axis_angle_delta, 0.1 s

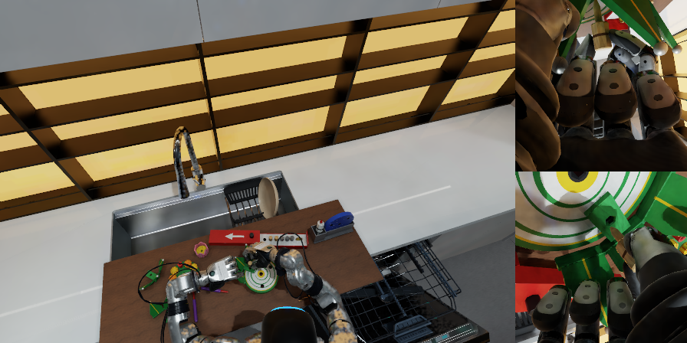R 272 98 125, -41 53 -74, -78 -62 -1, 13, tips 14 -93 141, 11 -117 139, 12 -90 92, 28 -90 92, 44 -95 87. L 235 139 125, 24 -44 -86, 20 -85 49, 4, tips -4 105 129, -7 119 129, 0 97 84, 14 99 85, 28 102 82. Camera -56 61 1038, 63 1 -78, 1 -100 -1

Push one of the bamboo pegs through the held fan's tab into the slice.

right position: -0.3 -0.2 -0.2; rotation: -0.08 -0.14 -0.99 6.7; gripper: 0.0; thumb: 0.0 0.0 0.0; middle: 0.0 0.0 0.0
left position: 0.0 0.0 0.0; gripper: 0.0; thumb: 0.0 0.0 0.0; index: 0.0 0.0 0.0
